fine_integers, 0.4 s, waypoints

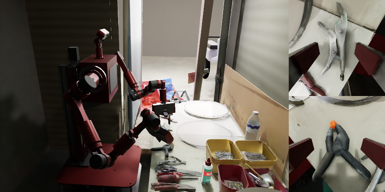R 497 -333 55, 38 39 -84, 72 -69 0, 92. L 491 -57 45, 7 -16 -98, -94 -35 -1, 67. Base. Camera 457 -1485 773, -7 94 -34, 100 8 0
49652,-33333,5485,-25886,-11098,-7706,9168,49077,-5706,4537,24959,-17345,2351,6717,0,0,0

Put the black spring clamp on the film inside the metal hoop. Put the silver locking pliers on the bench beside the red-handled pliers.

49750,-33284,2531,-25882,-11098,-7706,9164,49142,-5748,2076,24956,-17340,2368,6655,-7,7,-3
